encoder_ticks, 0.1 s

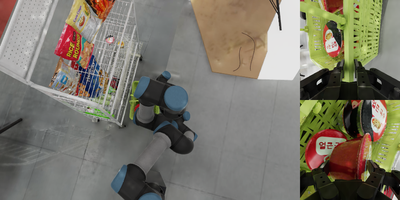R joints -277 102 -67 -91 -67 -240, 208 -453 -731, 45 48 -76, 53 54 65, 73. L joints -296 40 30 -130 -52 -46, 61 -282 -704, 72 8 -69, -67 -14 -73, 18. Camera 61 18 1297, 5 -20 -98, -97 -25 0
-1098,3213,1286,1013,1289,-681,73,-1317,2504,2388,565,1458,1523,18

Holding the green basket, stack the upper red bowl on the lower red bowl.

-1104,3210,1298,1009,1293,-675,58,-1317,2504,2388,565,1458,1523,0
